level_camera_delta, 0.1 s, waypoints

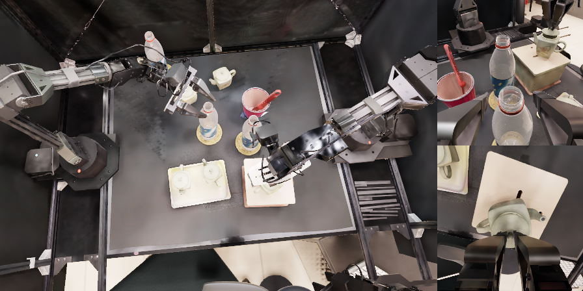R 138 725 131, 0 100 -1, 94 0 35, 7. L -43 718 347, 84 37 -40, -42 -2 -91, 52. Camera 933, -1 95 30, 100 1 0

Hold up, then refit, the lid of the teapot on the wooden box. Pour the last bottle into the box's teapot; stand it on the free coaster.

R500509500501501499493 L500500500501499499501
